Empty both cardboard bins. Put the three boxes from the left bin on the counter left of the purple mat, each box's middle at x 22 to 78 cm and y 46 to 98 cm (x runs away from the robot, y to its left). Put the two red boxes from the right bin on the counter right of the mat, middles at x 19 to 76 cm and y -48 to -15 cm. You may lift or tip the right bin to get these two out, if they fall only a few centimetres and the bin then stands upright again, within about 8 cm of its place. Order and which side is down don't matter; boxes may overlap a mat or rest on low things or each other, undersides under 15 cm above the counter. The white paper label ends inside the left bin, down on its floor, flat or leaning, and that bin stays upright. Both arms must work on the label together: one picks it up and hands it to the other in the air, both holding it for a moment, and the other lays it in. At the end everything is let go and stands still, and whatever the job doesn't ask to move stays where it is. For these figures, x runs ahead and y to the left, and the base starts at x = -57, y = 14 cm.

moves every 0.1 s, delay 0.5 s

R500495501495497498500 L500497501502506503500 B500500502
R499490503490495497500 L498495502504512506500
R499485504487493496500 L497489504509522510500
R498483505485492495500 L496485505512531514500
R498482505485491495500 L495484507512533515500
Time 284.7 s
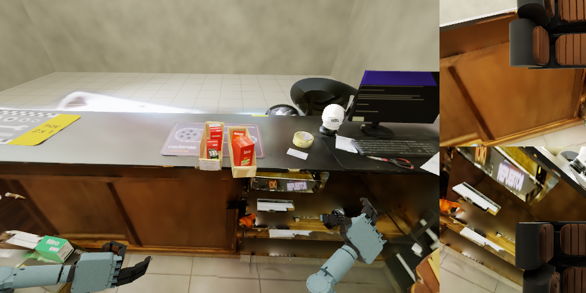C536 R607658356479570568403492477145e599629259 L403682331465549580593508536147e387634250 E500536

R498482505485491495500 L495483508513533515500
R498481505486491495500 L495483507513534516500
R497480505486490495500 L496483507513534516500
R496478504488488495500 L496482508513533516500
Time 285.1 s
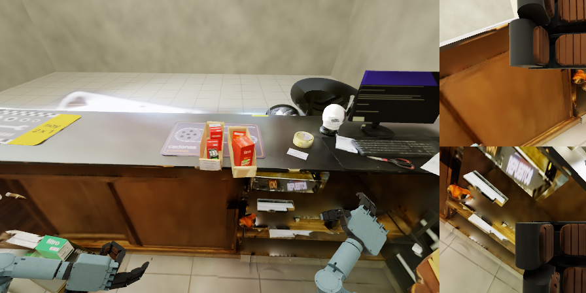C536 R607654357479582552405494471144e606628258 L403678332483536592598515512147e380631255 E500536

R495477503489487494500 L496482509513533516500
R494475502491486493493 L496482509513533515500
R493473502493484494493 L496482509514533515500
R493472501495483494493 L497482509514533516500
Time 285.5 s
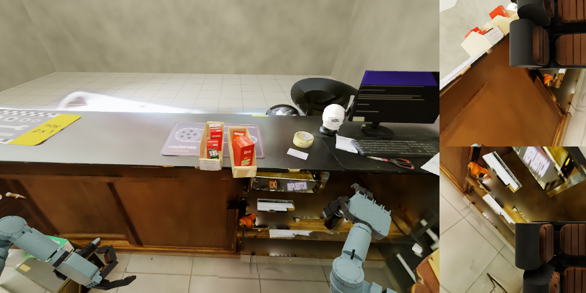C536 R606648358482594527409494460144e616625258 L402671335528518594586539467147e368622267 E500536

R493471500497482494500 L498481509514533516500
R492471499497482494494 L500480510515533515500
R493471499497482494500 L500480511515533515500e494477514
R492471499497482494494 L502479512516533516500e495478513
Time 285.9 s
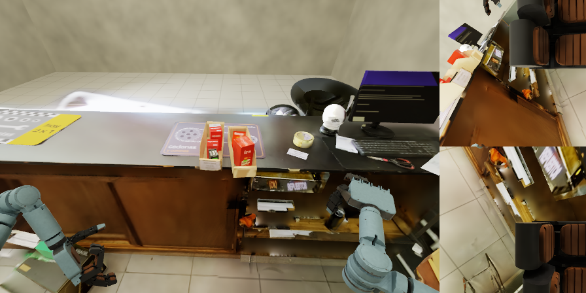C536 R605638359489599508418495443139e624620260 L401663337569511571550564441147e362612278 E500536

R493471499497482494495 L502478513517533516500
R492471499497481494494 L505478513517533516494
R493471499496482494500 L506477513517532516494
R495476500497486495500 L508476515517532515500
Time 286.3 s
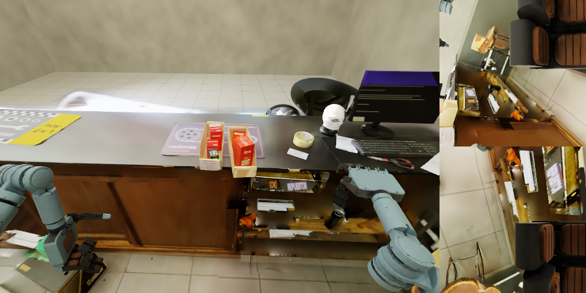C536 R602626359498600500435499424128e635613260 L400656340593519531502582443147e360603286 E500536

R496481500499490497500 L510475515518532515500
R498491500499495498500 L511474516519532515493
R499498500 L511474516519532515493
R498501499 L513473517519531514495
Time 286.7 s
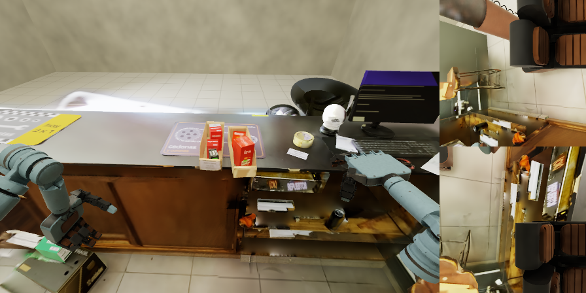C536 R599614358509599495459499409118e645603261 L401647344591539489459588474141e358595290 E500536

L513472517519531514500
L514471517520532514495
L515471517520531514500
L514472517520531514496e486496488
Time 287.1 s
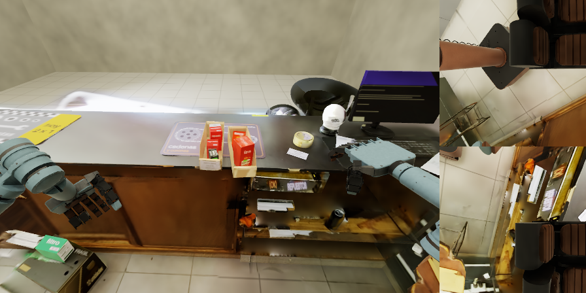C536 R598608359514599495470499405117e650595262 L404637350567564462439576522135e356589291 E500536

L515472517520532514500e483496485
L514474516519531513495
L514473516519530513500
L509479512514522510500
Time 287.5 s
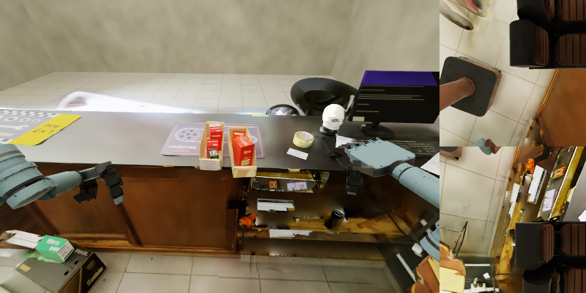C536 R598608359515599495470499404117e650595262 L409625357530587460448550569126e351584289 E500536

L507485508509515506500
L504492504504508502500
L503497501e500505499
L503499500e502507500
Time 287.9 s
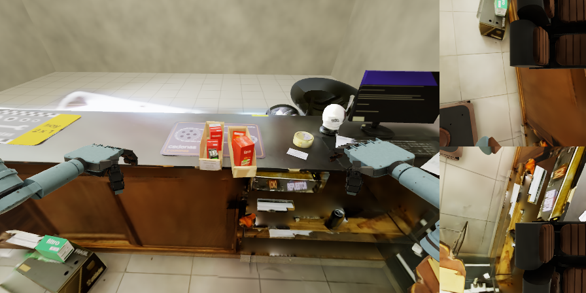C536 R597608358515599495471499404117e650595262 L415614365494598483482516597117e344581284 E500536

L504500499
L503499499
L503499500
hold
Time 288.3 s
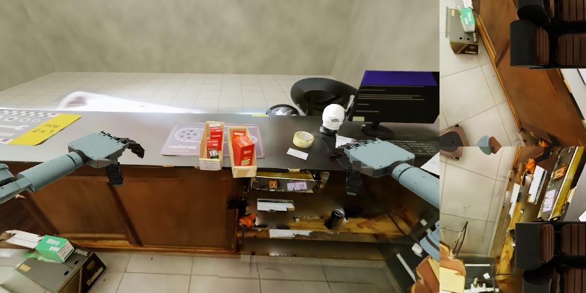C536 R597608358515599494471499404117e650595262 L416608368484599496500504600116e341577281 E500536

hold
hold
B505500500
B510500500
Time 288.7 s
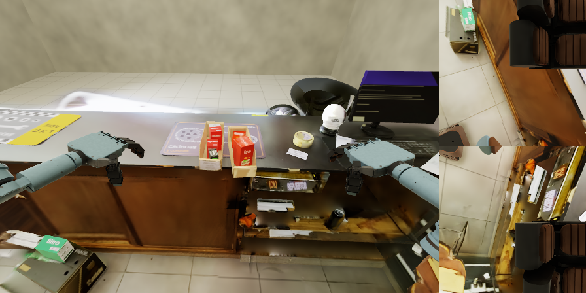C536 R597608358515599494471499404117e650595262 L416609368485599496500504600116e341578281 E500536

B515499500
B518499500
B519499500
B519499500
B519499500
B519499500
B519498500
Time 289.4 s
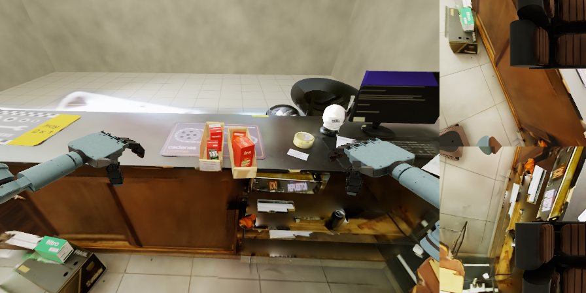C535 R603605357515599495472499404117e657592261 L422606365485599496499504600116e348576277 E500536

B519498500
B519498500
B518498500
B518499500
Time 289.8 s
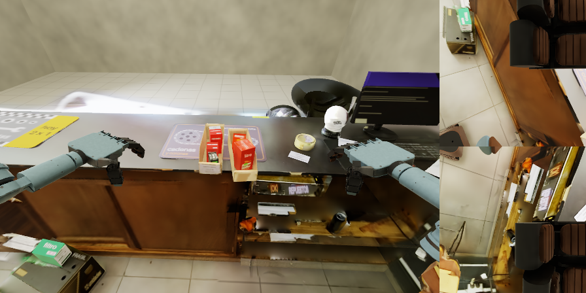C535 R603604356515599494471499404117e655591260 L422604365485599496500504600116e347574278 E500536

B518499500
B519499500
B519498500
B519498500
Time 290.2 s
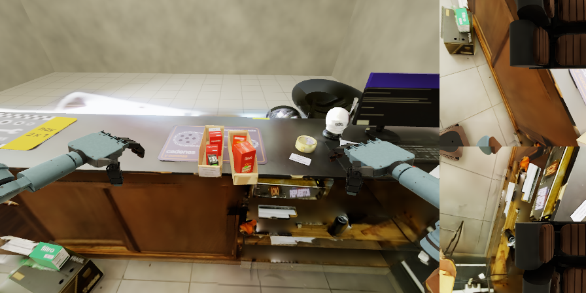C536 R602607357515599495472499404117e656594262 L421607365485599496499504600116e347577277 E500536

B519498500
B519498500
B519499500
B519499500
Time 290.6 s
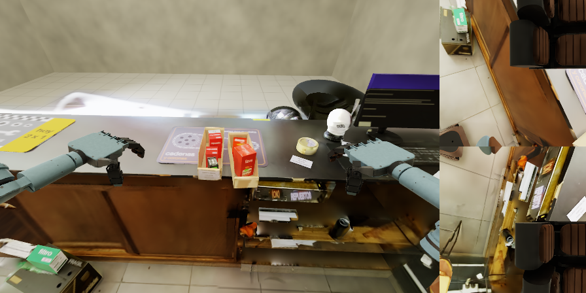C536 R599608354515599494470499404117e651595258 L418608364485599496500504600116e343578277 E500536

B518499500
B518499500
B518498500
B519498500
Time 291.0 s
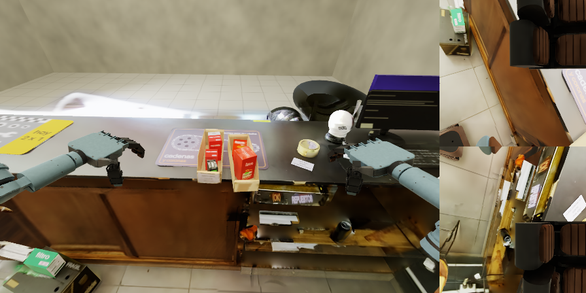C535 R603605356515599495471499404117e656592260 L422606364485599496499504600116e348576276 E500536

B519498500
B519498500
B519499500
B519499500
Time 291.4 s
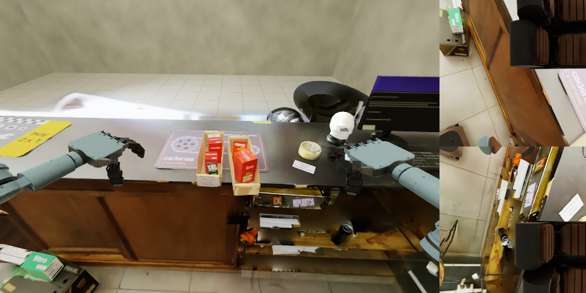C536 R600609354515599495471499404117e653596258 L419610362485599496499504600116e344580274 E500536

B519499500
B519498500
B518498500
B518498500
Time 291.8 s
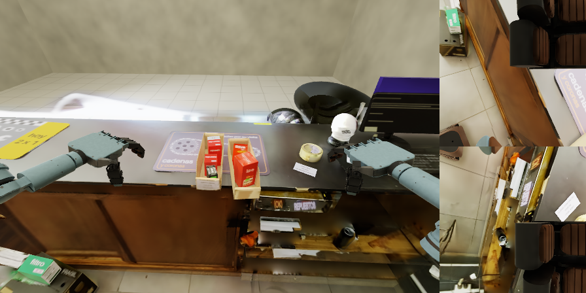C536 R601606358515599495472499404117e655593262 L420606366485599496499504600116e346576278 E500536

B518498500
B519499500
B519499500
B519499500
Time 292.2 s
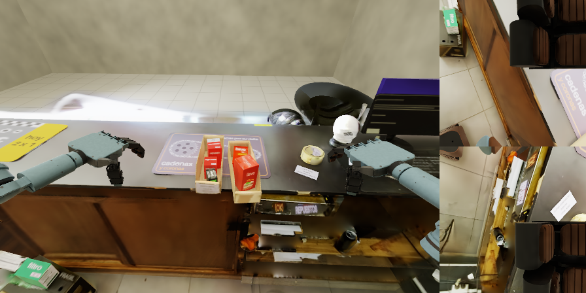C536 R601605352514599494470499405117e653592255 L420606363485599496501504600116e344576276 E500536

B519499500
B519498500
B519498500
B519498500
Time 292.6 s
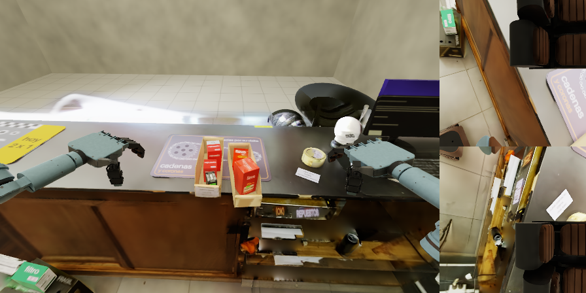C536 R601610355515599495472499404117e654597259 L420611361485599496498504600116e346580273 E500536

B518498501
B518499500
B518499500
B519499500
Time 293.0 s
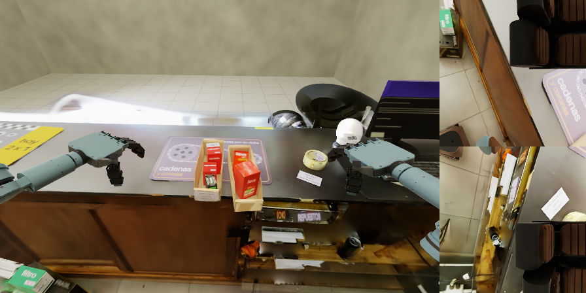C536 R599607355515599494471499404117e652594259 L419608365485599496500504600116e343578278 E500536

B519498500
B519498500
B519498500
B519499500
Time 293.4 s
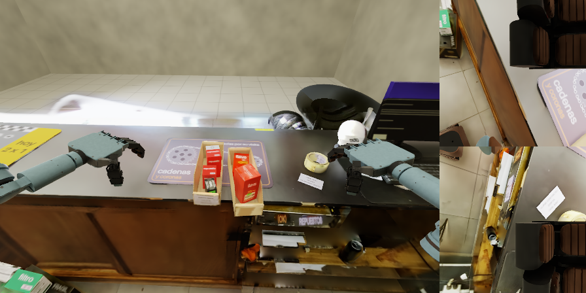C536 R601607358515599495472499404117e655594263 L420608366485599496499504600116e346577278 E500536

B519499500
B519499500
B518498500
B518498500
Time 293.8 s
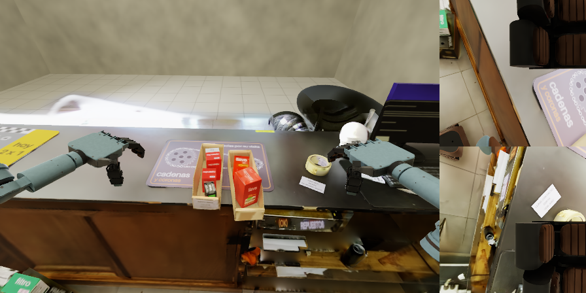C536 R597603355515599495472499404117e651590259 L416604361485599496498504600116e342574272 E500536

B518498500
B519499500
B519499500
B519499500
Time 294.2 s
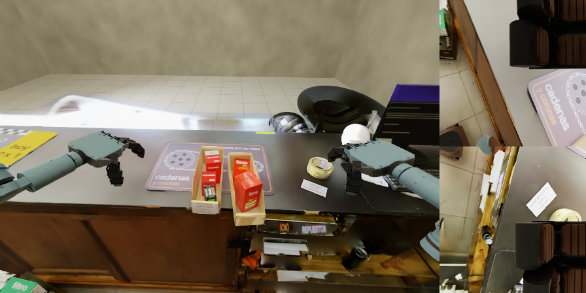C536 R602605359515599495471499404117e655592263 L421606367485599496499504600116e347576279 E500536

B519498500
B519498500
B519498500
B518498500
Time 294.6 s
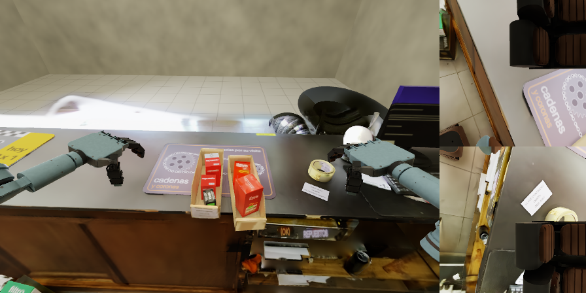C535 R605608356515599495471499404117e658595260 L424609364485599496499504600116e349579277 E500536

B518499500
B518499500
B519499501
B519499500
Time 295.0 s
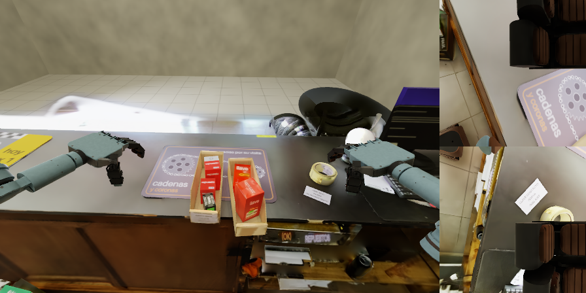C536 R602608356515599495471499404117e654595260 L421609365485599496500504600116e346579277 E500536

B519498500
B519498500
B519498500
B519498500
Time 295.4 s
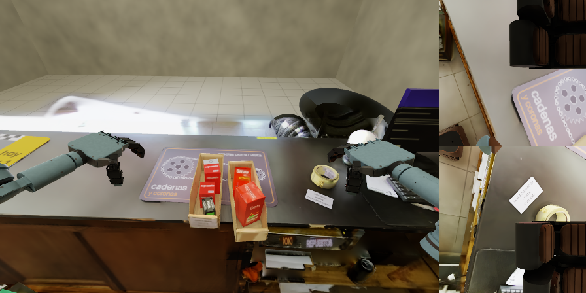C536 R603605356515599495472499404117e657592260 L423606363485599496499504600116e348576275 E500536

B519499501
B519499501
B518499500
B518499500
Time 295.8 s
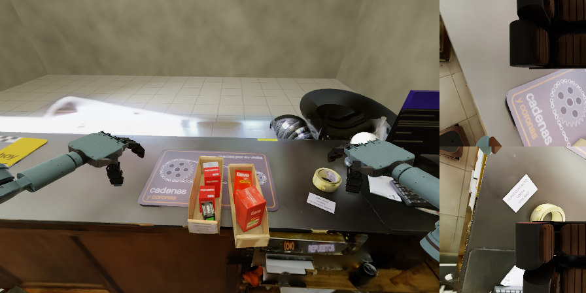C536 R599605353515599495471499404117e652592257 L418605362485599496499504600116e344575274 E500536

B518498500
B519498500
B519498500
B519498500
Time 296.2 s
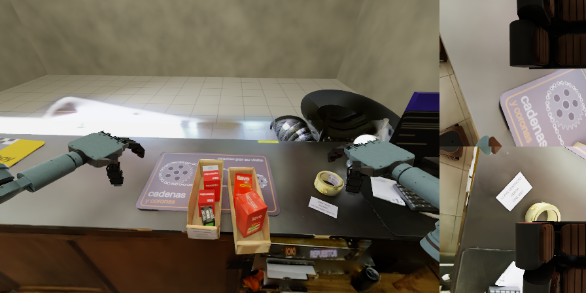C536 R604608354515599495471499404117e656595258 L423609363485599496500504600116e348579276 E500536

B519499500
B519499500
B514499500
B509499500
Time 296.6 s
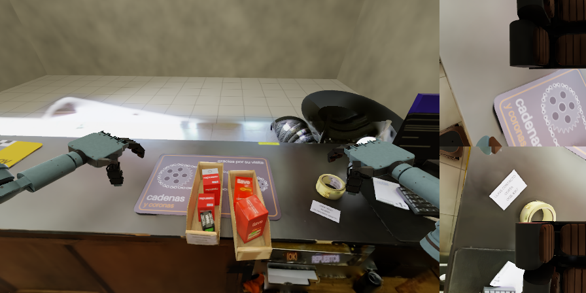C536 R601606352515599495471499404117e653593255 L420607360485599496500504600116e345577273 E500536

hold
hold
hold
hold
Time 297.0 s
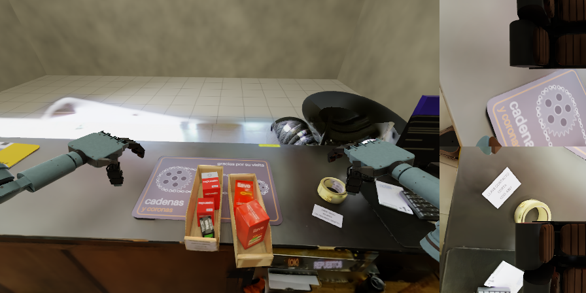C536 R598606356515599495471499404117e651593260 L417607364485599496499504600116e343576276 E500536

L506501500500499501500
L513502500500498501500
L531505501501497501500
L544508503501496502500
L558509503500495502500
L565510503500494502500
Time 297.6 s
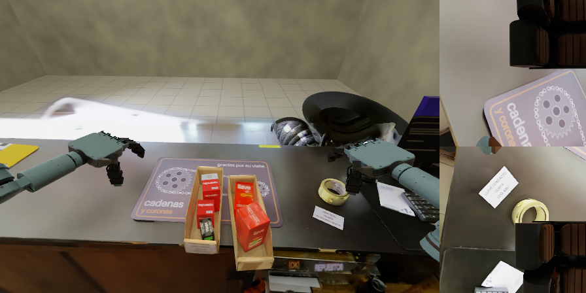C536 R599611358515599495472499404117e653598262 L419611365484599496498504600116e346582278 E500536

L570511502500494501500
L568511502500494502500
L568511501500494502500
L568511501500494502500
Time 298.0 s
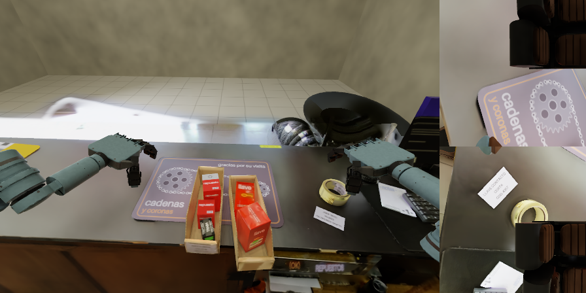C536 R599611358515599495472499404117e653598262 L432614367481598496492503600116e359590287 E500536

L561510501500495502500
L553508501500496502500e561489494
L536506501500497502500e541488495
L523502499
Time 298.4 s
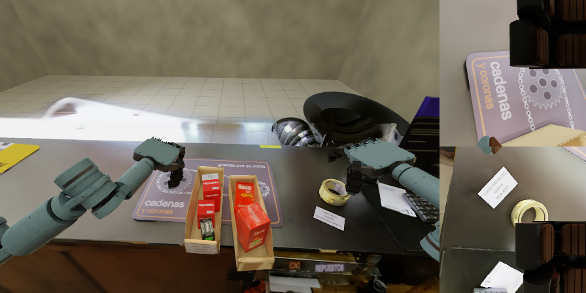C536 R599611358515599495472499404117e653598262 L459618369478597494481502598116e391601296 E500536

L509501500
L503500500
hold
hold
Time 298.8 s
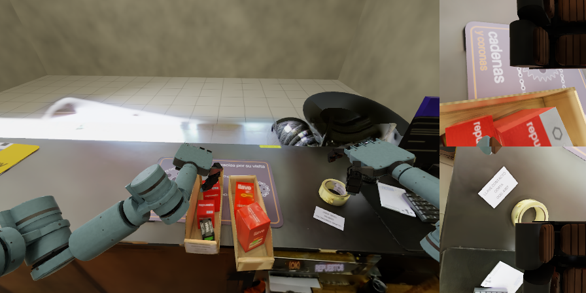C536 R600611358515599495472499404117e653598262 L482623370476597492473501596116e419601295 E500536

hold
hold
L501505500
L501509500500499499500
